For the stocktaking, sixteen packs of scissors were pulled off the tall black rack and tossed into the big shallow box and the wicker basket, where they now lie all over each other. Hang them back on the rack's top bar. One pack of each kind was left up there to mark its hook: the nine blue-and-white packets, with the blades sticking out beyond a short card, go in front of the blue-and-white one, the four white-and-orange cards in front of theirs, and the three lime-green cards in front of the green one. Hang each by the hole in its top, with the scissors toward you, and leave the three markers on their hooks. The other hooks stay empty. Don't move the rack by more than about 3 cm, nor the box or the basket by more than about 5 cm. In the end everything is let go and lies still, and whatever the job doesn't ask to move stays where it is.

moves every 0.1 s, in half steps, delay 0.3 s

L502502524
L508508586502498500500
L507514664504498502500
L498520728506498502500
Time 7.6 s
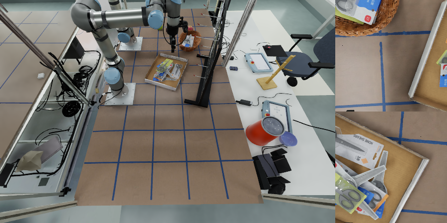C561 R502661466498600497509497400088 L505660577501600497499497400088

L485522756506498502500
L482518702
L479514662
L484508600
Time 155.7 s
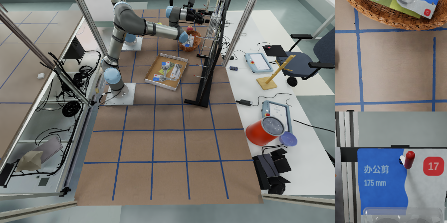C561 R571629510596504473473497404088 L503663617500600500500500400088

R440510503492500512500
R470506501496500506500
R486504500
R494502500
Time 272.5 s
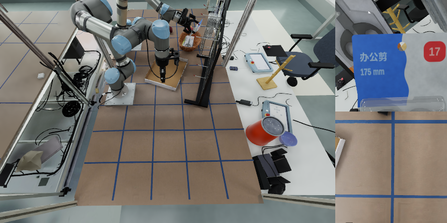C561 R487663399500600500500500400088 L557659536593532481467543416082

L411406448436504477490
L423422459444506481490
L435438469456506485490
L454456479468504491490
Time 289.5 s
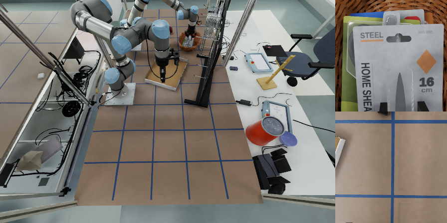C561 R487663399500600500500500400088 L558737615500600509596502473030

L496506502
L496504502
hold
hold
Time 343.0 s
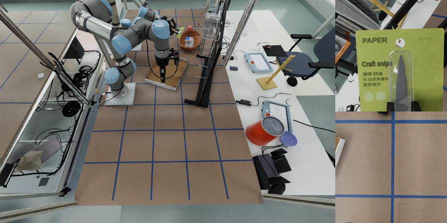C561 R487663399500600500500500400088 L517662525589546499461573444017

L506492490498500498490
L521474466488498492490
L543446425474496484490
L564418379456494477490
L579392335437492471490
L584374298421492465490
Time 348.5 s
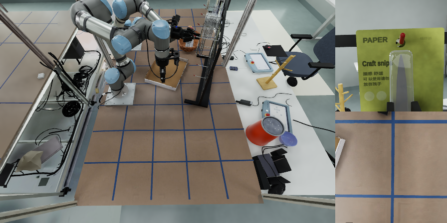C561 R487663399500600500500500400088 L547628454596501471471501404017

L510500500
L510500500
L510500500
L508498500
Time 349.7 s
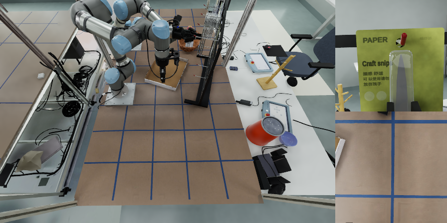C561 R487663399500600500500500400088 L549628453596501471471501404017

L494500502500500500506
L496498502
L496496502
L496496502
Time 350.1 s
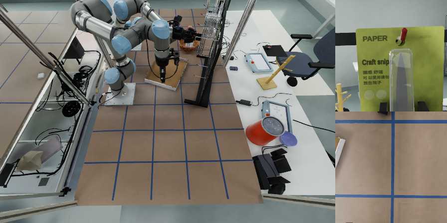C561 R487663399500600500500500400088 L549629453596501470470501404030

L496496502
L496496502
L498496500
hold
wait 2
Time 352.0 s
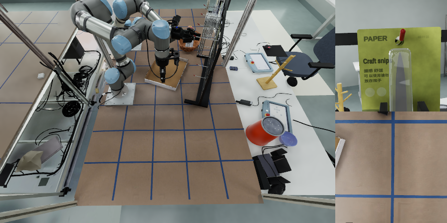C561 R487663399500600500500500400088 L543629455596501470470501404030

L450498521
L474498510
L488498506
L494498504
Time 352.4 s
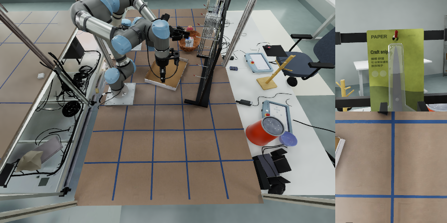C561 R487663399500600500500500400088 L528629459596501470470501404030

L496498502
hold
hold
hold
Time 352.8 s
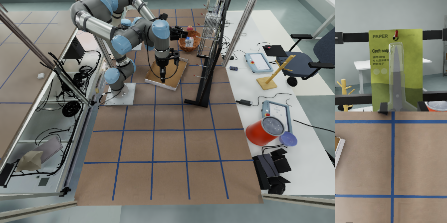C561 R487663399500600500500500400088 L527629460596501471471501404030

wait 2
L510500508504498500500
L535502535514496502500
L571508579530494505500
L612516634550490511500
L643528696570490519500
L621526670558492517500
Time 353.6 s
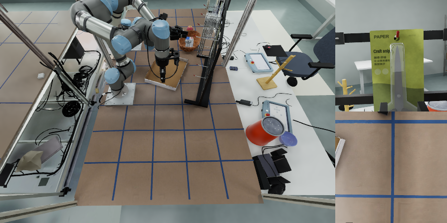C561 R487663399500600500500500400088 L529628462596502472471503404030

L628538720570492525500
L625556770579492535500
L598548726565494531500
L589568780573496541500
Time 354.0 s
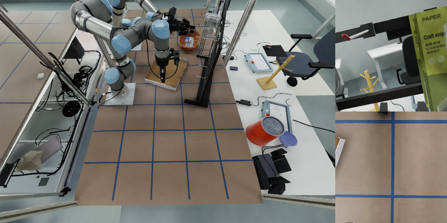C561 R487663399500600500500500400088 L544631482596514477474526407030

L558554713553498531500
L543574767561500543500
L524558706545500533500
L503582764551502547500
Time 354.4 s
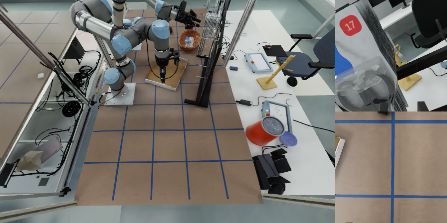C561 R487663399500600500500500400088 L557638513593533487471548417030

L494564704539502537500
L467586757543506549500
L465568695531506539500
L434590737533508551500
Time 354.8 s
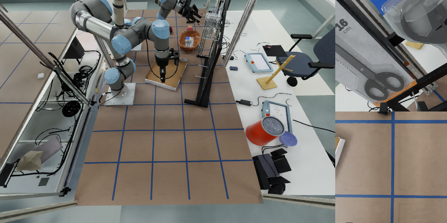C561 R487663399500600500500500400088 L559646541587550496463559429030

L399604758529512559500
L408588710523510550500
L378598716519512554500
L358600701511514554500
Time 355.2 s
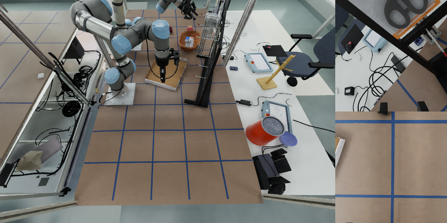C561 R487663399500600500500500400088 L554655568576565502449560439030

L383580652507510542500
L370580640503512540500
L372572618499510536500
L380566598497510532500
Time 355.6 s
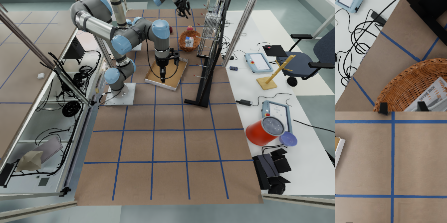C561 R487663399500600500500500400088 L540666594559580504434552446030

L401552574494508526500
L431536547496506518500
L458522527496504510500
L478514514498502506500
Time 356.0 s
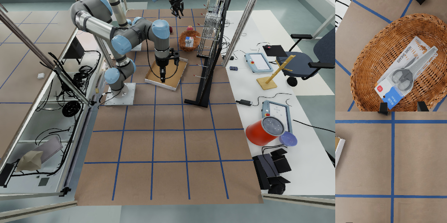C561 R487663399500600500500500400088 L525674607548588502425542449030

L488508506
L494506504
L496504502
hold
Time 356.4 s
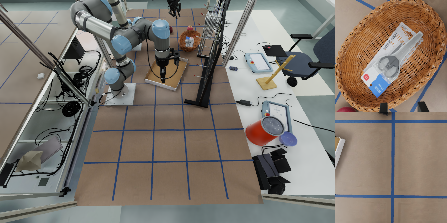C561 R487663399500600500500500400088 L521677611544590500423538449030

hold
hold
hold
hold
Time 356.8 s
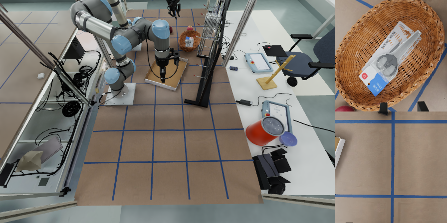C561 R487663399500600500500500400088 L520677611543590500422537449030

hold
L504502500498496500500
L508506502496490502500
L514510504492482502500
L520514506490476504500
L526518508486468504500
L530524507484462506500
L534530509480454508500
L538534511478448508500
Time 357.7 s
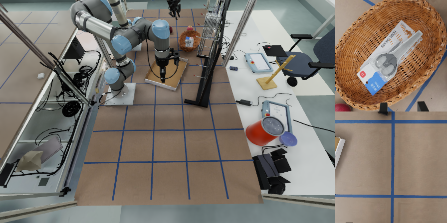C561 R487663399500600500500500400088 L522679611542591500426534442030

L542540513476442510500
L546546513474436510500
L548550513474432512500
L550556515474428512500
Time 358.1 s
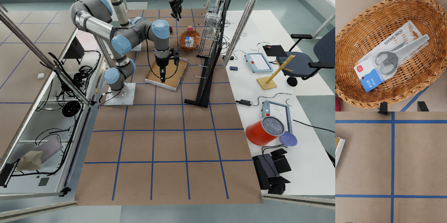C561 R487663399500600500500500400088 L526683613539592500438526426030

L552560515474424512500
L554566515474420514500
L554570515474416514500
L554574515474414514500
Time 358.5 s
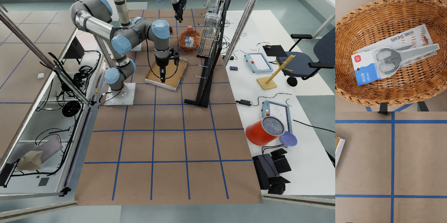C561 R487663399500600500500500400088 L531689614534594500461515409030

L554578515476412514500
L554582515476410514500
L552586513478410514500
L552588513480408514500
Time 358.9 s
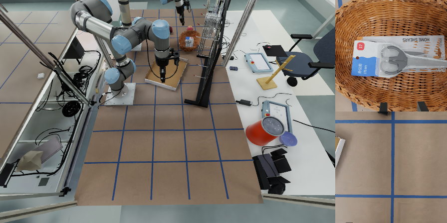C561 R487663399500600500500500400088 L538697616528596501494503400030

L548590511482410514500
L546590511484410514500
L544592511486412514500
L542590509486414514500
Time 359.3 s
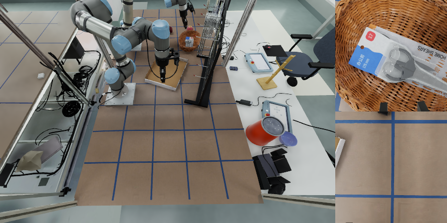C561 R487663399500600500500500400088 L544708618522598501531494405030

L538590509488418514500
L534588507490422512500
L532584507492426512500
L528580506494430512500
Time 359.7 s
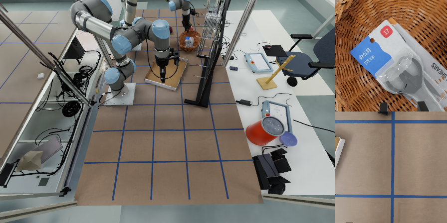C561 R487663399500600500500500400088 L549718620515599502564492423030

L526576506496434510500
L522570506496440510500
L518564504498446508500
L516556504498454508500
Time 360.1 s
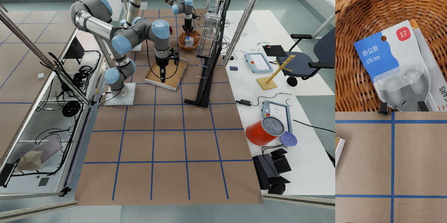C561 R487663399500600500500500400088 L553728621509600502584494447030

L512548502498462506500
L510538502498470504500
L508528500500478504500
L506518500500486502500
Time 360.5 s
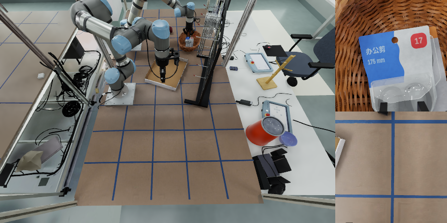C561 R487663399500600500500500400088 L555736621505600503594496466030

L504510500500492502500
L502504500
hold
hold
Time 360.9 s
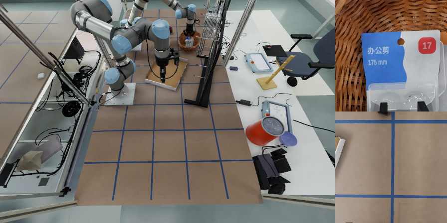C561 R487663399500600500500500400088 L555739622503600503597497475030

hold
hold
hold
hold
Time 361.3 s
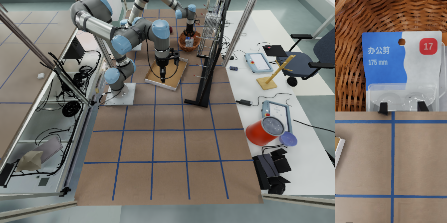C561 R487663399500600500500500400088 L556739622503600503597498475030

L500502500500500498540
L500504500500500498540
L502506500500500498540
L500508500500500500540
L500510500500500500540
L500510500500500500526
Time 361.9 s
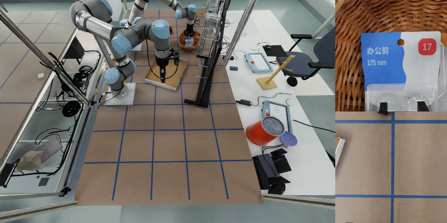C561 R487663399500600500500500400088 L556739622504600503597497475045

L500510500502500500518
L500510502502500500518
L500510502
L500510502
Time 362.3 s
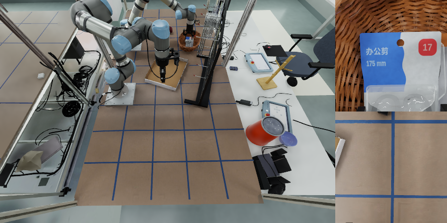C561 R487663399500600500500500400088 L556740622504600503597497475083

L500510502
L498508500
L498508500
L498508500
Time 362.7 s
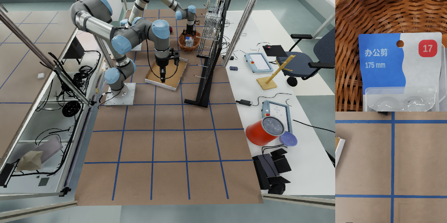C561 R487663399500600500500500400088 L556741622504600504597497475087

L498510500
L500510500
L500510502
L500510502
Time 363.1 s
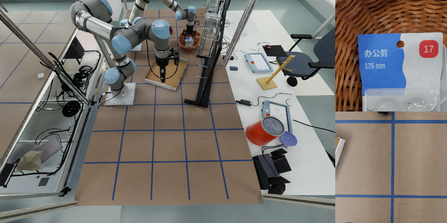C561 R487663399500600500500500400088 L556742622504600504597497475087

L500510502
L500510502
L500510502
L498510502
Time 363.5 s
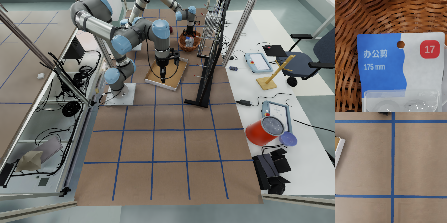C561 R487663399500600500500500400088 L556743622504600504597497475087

L498510502
L498508502
L498508502
L498508502
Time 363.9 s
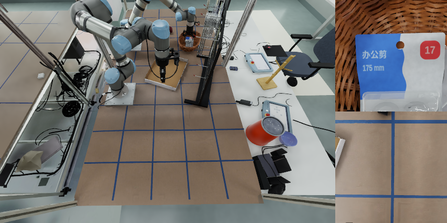C561 R487663399500600500500500400088 L556744622504600504597497475087

L498508502
L500510502
L500510502
L500510502
